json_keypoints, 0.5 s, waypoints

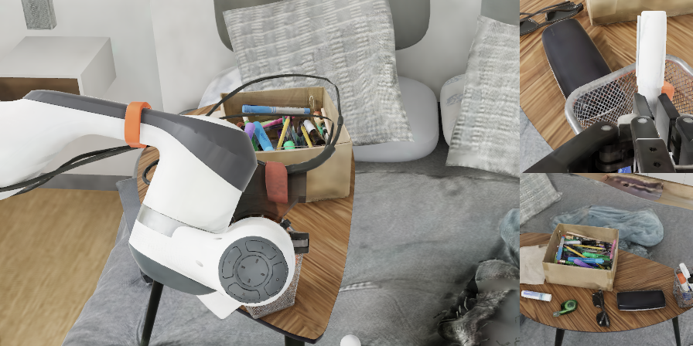R 691 -121 111, 5 86 -50, 100 -6 -1, 11. Camera 656 -1123 820, 3 86 -52, 100 -4 -1
{"arm": {"points": [685.3, -224.6, 171.0, 675.9, -120.0, 111.0, 706.7, -121.9, 110.8]}}

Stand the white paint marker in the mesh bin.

{"arm": {"points": [684.3, -223.8, 171.0, 678.3, -119.3, 111.3, 700.7, -120.5, 111.1]}}
